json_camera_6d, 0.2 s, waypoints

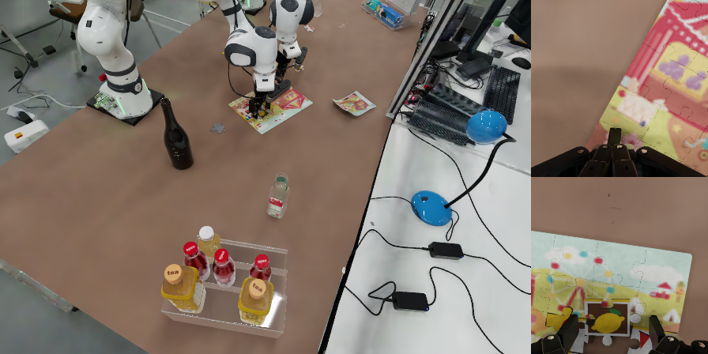R -17 -280 1223, -5 55 83, -64 62 -45, 78. L 71 -459 1360, -6 54 84, -31 79 -53, 0. Camera 873, 6 -56 -82
{"right": {"position": [-0.017, -0.280, 1.223], "rotation": [0.765, 0.559, -0.319, -0.641, 0.622, -0.449], "gripper": 0.078}, "left": {"position": [0.071, -0.459, 1.360], "rotation": [0.949, 0.290, -0.124, -0.310, 0.788, -0.532], "gripper": 0.000}}

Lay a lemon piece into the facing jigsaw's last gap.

{"right": {"position": [-0.014, -0.281, 1.224], "rotation": [0.751, 0.570, -0.333, -0.658, 0.603, -0.452], "gripper": 0.078}, "left": {"position": [0.069, -0.454, 1.372], "rotation": [0.951, 0.286, -0.121, -0.304, 0.784, -0.540], "gripper": 0.000}}
